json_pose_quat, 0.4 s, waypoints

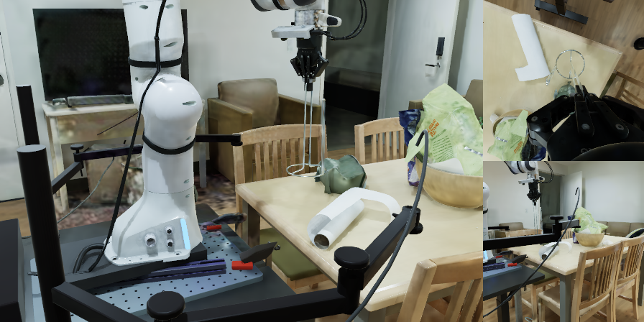R 499 189 378, 1 -2 -100, -26 96 -3, 5. Camera -256 -889 571, 42 85 -31, 90 -44 0
{"arm": {"position": [0.499, 0.189, 0.378], "rotation": [0.005, -0.133, 0.991, -0.013], "gripper": 0.005}}

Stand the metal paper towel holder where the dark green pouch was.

{"arm": {"position": [0.497, 0.250, 0.360], "rotation": [0.001, -0.136, 0.991, -0.001], "gripper": 0.000}}
